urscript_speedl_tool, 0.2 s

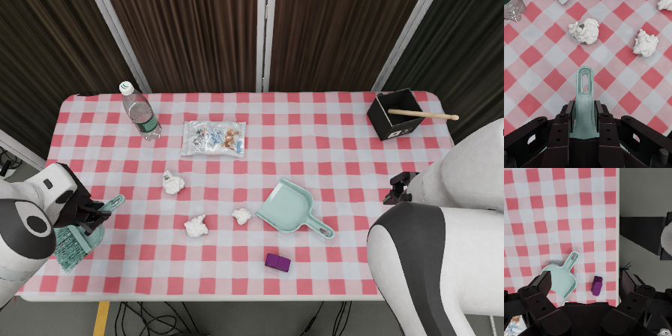R 241 578 131, -2 100 1, -5 1 -100, 85. L -362 741 209, 24 94 23, 69 0 -72, 23. Camera 890, -1 92 39, 100 1 0

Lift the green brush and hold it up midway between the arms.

speedl(in_tool([0.000, 0.000, 0.000, 0.00, 0.00, 0.00]), a=5) # right
rq_move(0) # right
speedl(in_tool([0.104, 0.093, 0.026, -0.11, 0.00, 0.32]), a=5) # left
rq_move(254) # left
